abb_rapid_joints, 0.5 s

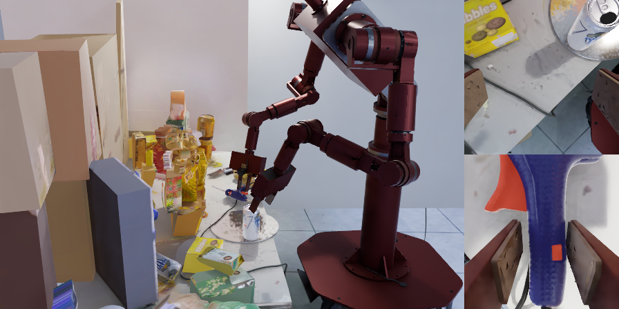R joints 145 -72 -112 -73 34 60 -42, 282 -256 40, 21 26 -94, 79 -61 1, 28. L joints 41 74 -44 -111 -12 76 -4, 286 240 201, 30 -30 -90, -72 -70 -1, 74. Camera 537 1776 934, -10 -93 -34, -99 10 0
T_ROB_R: MoveAbsJ [144.6,-72.0,-112.2,-73.0,34.0,60.0,-42.5], vmax, fine, tool0;
T_ROB_R: g_MoveTo 28.4;
T_ROB_L: MoveAbsJ [40.8,74.1,-43.7,-110.8,-11.5,75.8,-3.9], vmax, fine, tool0;
T_ROB_L: g_MoveTo 74.0;

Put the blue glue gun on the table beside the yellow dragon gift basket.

T_ROB_R: MoveAbsJ [144.8,-72.0,-112.7,-68.2,35.4,56.2,-44.5], vmax, fine, tool0;
T_ROB_R: g_MoveTo 49.8;
T_ROB_L: g_MoveTo 73.5;
